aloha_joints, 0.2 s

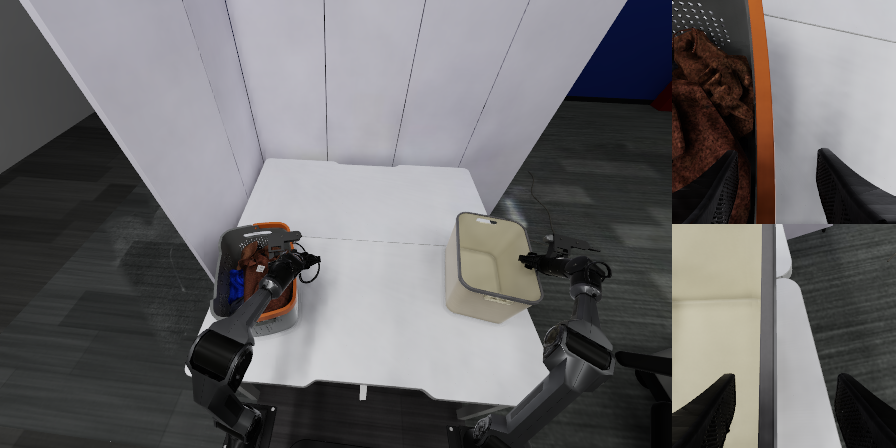R joints -32 124 -110 19 46 -30, 506 -574 196, 64 -8 -77, -21 -98 -7, 56. L joints -15 98 -74 27 42 -47, 442 242 201, 59 14 -80, 23 -97 -1, 46. Camera -51 72 960, 66 5 -75, 8 -100 1
[-0.262, 1.715, -1.296, 0.474, 0.733, -0.815, 0.46, -0.552, 2.156, -1.922, 0.340, 0.812, -0.517, 0.57]

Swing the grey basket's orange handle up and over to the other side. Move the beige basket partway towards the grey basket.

[-0.255, 1.727, -1.265, 0.493, 0.705, -0.840, 0.45, -0.547, 2.157, -1.883, 0.352, 0.781, -0.534, 0.55]
